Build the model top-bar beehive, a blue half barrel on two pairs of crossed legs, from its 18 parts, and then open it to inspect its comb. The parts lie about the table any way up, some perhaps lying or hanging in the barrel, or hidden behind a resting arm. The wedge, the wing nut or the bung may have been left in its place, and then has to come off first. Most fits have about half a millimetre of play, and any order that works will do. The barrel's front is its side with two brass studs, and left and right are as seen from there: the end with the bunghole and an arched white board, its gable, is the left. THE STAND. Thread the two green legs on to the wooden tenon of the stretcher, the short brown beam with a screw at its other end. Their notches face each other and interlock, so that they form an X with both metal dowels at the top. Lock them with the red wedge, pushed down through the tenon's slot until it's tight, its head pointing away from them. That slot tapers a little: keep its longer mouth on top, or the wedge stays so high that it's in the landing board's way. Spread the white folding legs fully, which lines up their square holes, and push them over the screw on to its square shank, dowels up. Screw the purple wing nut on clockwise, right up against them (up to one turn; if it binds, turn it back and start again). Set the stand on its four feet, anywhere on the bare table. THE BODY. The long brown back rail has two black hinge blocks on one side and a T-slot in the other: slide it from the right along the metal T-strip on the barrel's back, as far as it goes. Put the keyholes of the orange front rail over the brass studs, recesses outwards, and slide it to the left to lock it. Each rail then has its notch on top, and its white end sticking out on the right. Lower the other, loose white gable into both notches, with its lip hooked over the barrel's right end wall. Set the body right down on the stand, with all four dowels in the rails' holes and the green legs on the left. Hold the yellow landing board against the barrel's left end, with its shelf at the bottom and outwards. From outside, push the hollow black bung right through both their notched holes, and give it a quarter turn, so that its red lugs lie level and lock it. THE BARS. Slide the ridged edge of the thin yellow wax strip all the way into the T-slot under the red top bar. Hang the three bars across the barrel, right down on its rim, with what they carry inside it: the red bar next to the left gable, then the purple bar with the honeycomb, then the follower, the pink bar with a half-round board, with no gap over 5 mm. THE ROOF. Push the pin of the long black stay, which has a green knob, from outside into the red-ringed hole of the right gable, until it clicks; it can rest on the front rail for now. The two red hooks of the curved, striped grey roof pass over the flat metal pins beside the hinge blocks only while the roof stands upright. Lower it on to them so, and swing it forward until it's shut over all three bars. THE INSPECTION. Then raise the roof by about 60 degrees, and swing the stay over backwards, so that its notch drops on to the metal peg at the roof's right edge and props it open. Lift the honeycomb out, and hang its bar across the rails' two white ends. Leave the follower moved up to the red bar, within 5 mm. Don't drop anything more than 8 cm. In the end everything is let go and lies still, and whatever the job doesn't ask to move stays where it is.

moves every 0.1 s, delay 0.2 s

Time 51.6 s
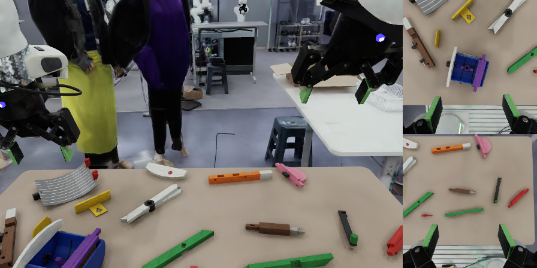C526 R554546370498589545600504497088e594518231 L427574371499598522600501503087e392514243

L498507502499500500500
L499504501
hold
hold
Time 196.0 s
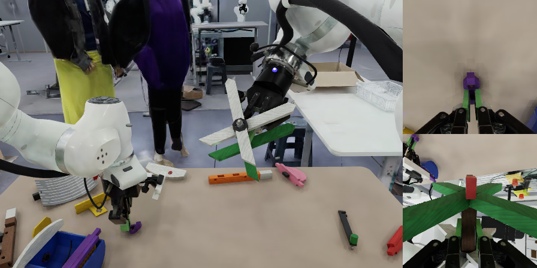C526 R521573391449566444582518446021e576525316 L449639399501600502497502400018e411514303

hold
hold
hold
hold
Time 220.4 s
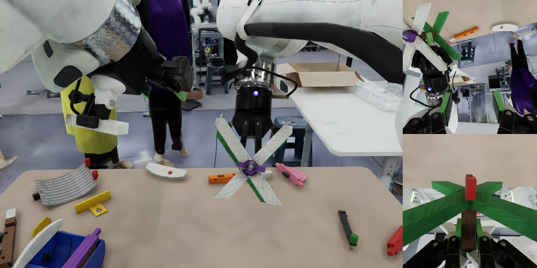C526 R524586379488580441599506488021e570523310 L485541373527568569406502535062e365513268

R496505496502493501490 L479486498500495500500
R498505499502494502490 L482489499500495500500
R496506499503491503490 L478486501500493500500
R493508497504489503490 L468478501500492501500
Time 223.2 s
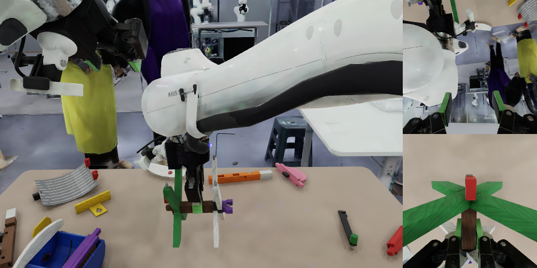C526 R496616388505599491504509600021e564521301 L467529373515568572402501519062e361516262

R491510507505485504490
R494505503503491503490
R497505502501496502490
R498506502501497501490
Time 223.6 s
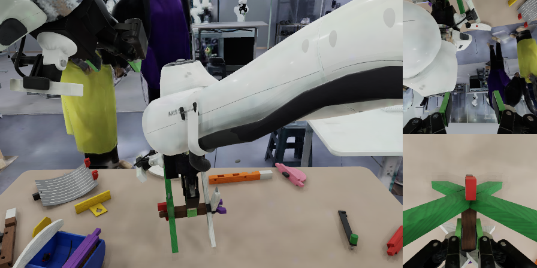C526 R492621391501600498484502599021e564521301 L467529373515568572402501519062e361516262

R498508501501497501490
R497507501
R498506501501498501490
R498506501501497501490
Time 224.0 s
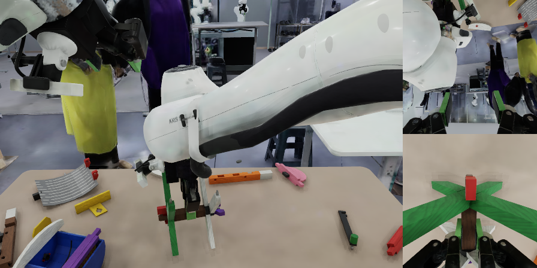C526 R492624391500600500480500598021e564521302 L467529373515568572402501519062e361516262

R498506501
R499503500
hold
hold
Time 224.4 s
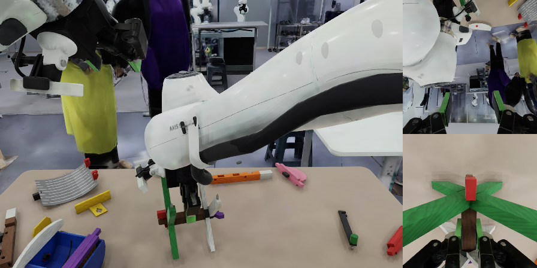C526 R491626391499600500477499597021e564521302 L467529373515568572402501519062e361516262

hold
hold
hold
hold
hold
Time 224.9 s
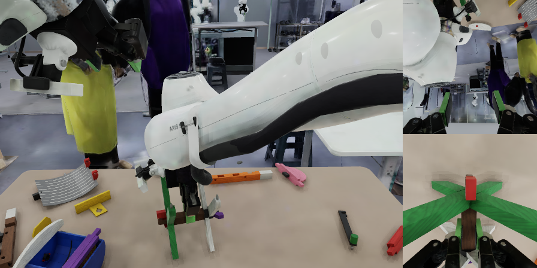C526 R491626392499600501477499597021e564521302 L467529373515568572402501519062e361516262

hold
R500503500
R499506500500500501490
R499508501
R499507501
R499505500
R498505500
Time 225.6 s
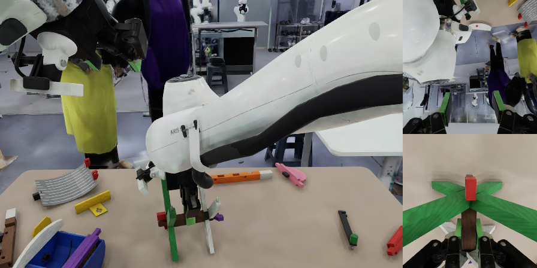C526 R491628392499600501477499597021e564522302 L467529373515568572402501519062e361516262

R499504500
R499503501
hold
hold
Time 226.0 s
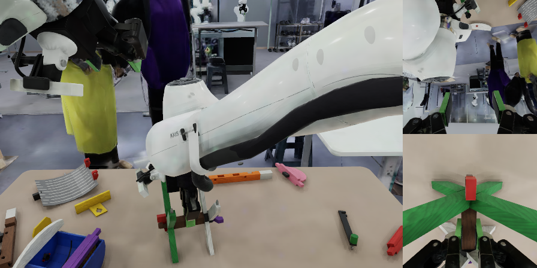C526 R491629391499600501477499597021e563522303 L467529373515568572402501519062e361516262

hold
hold
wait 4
R500500500500499500514
R500500500500499500512
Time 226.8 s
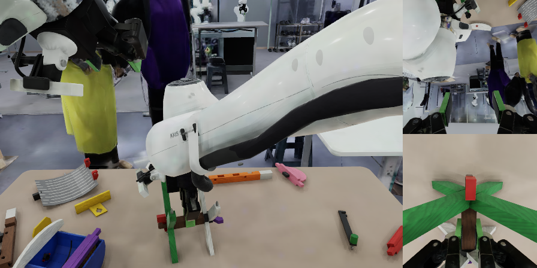C526 R491629392498600501477499597021e563522303 L467529373515568572402501519062e361516262

R500500500500500500512
R500500500500501500505
hold
hold
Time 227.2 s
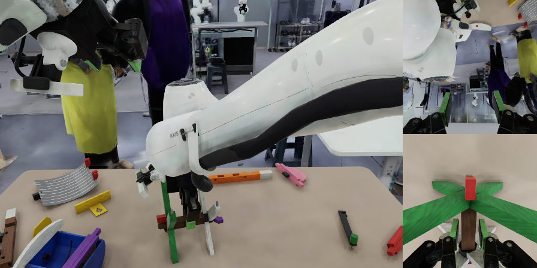C526 R491629392498600500477499597033e563522303 L467529373515568572402501519062e361516262

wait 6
R501499500
R501491500
R501483500
R502478499
R502479499
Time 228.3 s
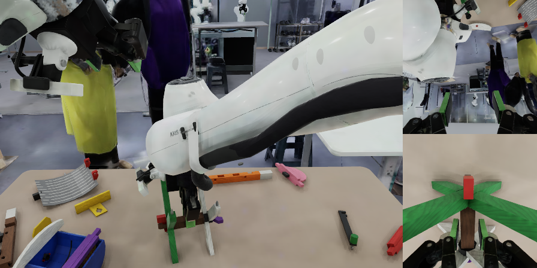C526 R490626392498600501477499597032e564522302 L467529373515568572402501519062e361516262

R502490499
R501497499
R501502499
hold
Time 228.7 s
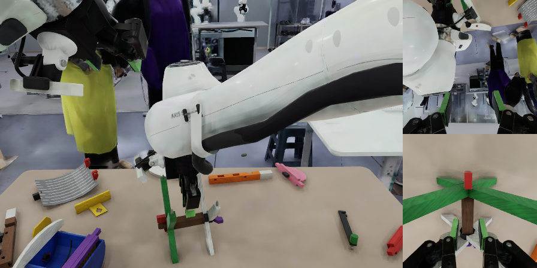C526 R491621392498600500477499597032e565520301 L467529373515568572402501519062e361516262

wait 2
R503486498502498500500
R506471497503497501500
R508460494503497501500
R510463493502497501500
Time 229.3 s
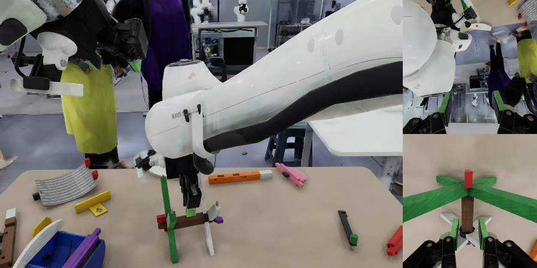C526 R491615392497600503475496597032e568519299 L467529373515568572402501519062e361516262

R509469495502497501500
R510469495502497501500
R513466495502497501500
R514466495502498501500
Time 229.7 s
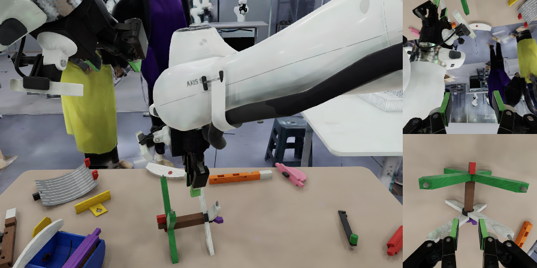C526 R495601390495600507471492595032e575514294 L467529373515568572402501519062e361516262

R514468496502498501500
R515470496502499502500
R516470496502499502500
R518470496502499502500
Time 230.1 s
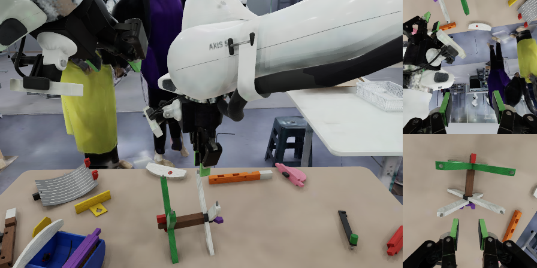C526 R500586388493599510469488594032e582511288 L467529373515568572402501519062e361516262

R519470497502500502500
R520471499502501503500
R522472499502502503500
R523474502501503504500
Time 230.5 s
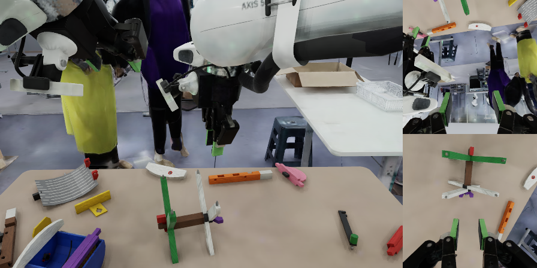C526 R508573388489598514470484594032e589509283 L467529373515568572402501519062e361516262

R524476504500504504500
R524478507500505505500
R517493516498506504500
R511508525496507503500
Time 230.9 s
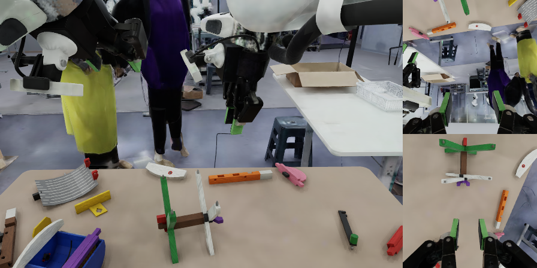C526 R518563390484597516478480595032e594508281 L467529373515568572402501519062e361516262

R505516527495506502500
R496519521497503501500
R491522514497501499500
R490529516496500498500
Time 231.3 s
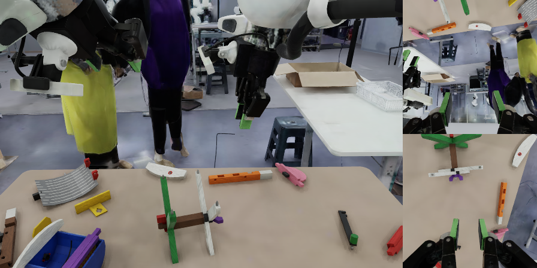C526 R521568400483598513487485598032e590510286 L467529373515568572402501519062e361516262

R488531516496500498500
R488528512497499498500
R487528508498498497500
R486530507497497496500
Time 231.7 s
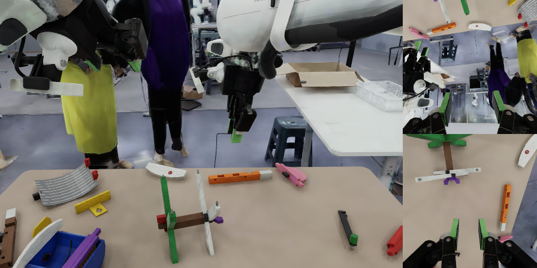C526 R517581405487599508486490599032e582512294 L467529373515568572402501519062e361516262

R486531507497497496500
R486530506497497496500
R486529504498497496500 L498505500499496497500
R486531503498497496500 L497510499499491495500
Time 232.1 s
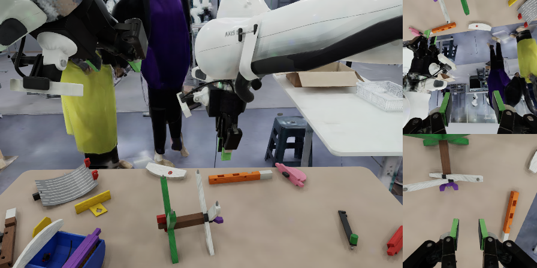C526 R511595408493600504481495598032e575517300 L467529373515568572402501519062e361516262

R487531502498496496500 L497513499499488495500
R493517502499498497500 L496514499499485495500
R498503502 L494516501499484494500
R501495500 L492517500499483493500
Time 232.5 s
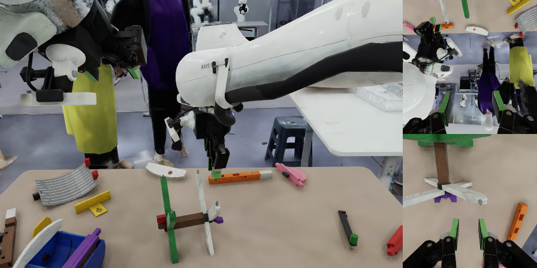C526 R506607409499600501477499597032e570520305 L466534373508568573400510502062e363515260

R501497498 L490516499499483493500
L489515499499483493495
L489516499498483493495
L488517499498483493494
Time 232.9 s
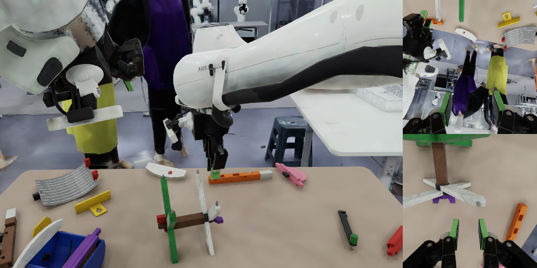C526 R506606409499600501477498597032e569521306 L461540373497569572405520476060e367514257

L488515498498483493500
L489515498498483493500
L489515498498483493500
L489516499498483493500
